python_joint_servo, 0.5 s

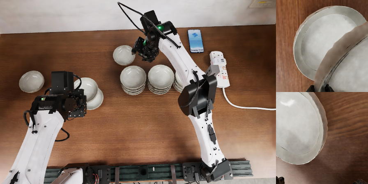R joints 22 147 145 -68 -17 47, 512 14 114, 20 40 -89, -32 -83 -45, 52. L joints 0 74 54 -50 0 -90, 281 252 136, 33 0 -94, 94 0 33, 9. Camera 66 24 793, 36 0 -93, -4 -100 -1
right.servo_j([0.382, 2.567, 2.536, -1.189, -0.298, 0.818])
right.gripper.move(0.052)
left.servo_j([-0.001, 1.297, 0.945, -0.875, 0.005, -1.570])
left.gripper.move(0.009)

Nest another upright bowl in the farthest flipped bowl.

right.servo_j([0.378, 2.581, 2.539, -1.150, -0.308, 0.958])
left.servo_j([-0.001, 1.297, 0.945, -0.875, 0.009, -1.570])
left.gripper.move(0.000)
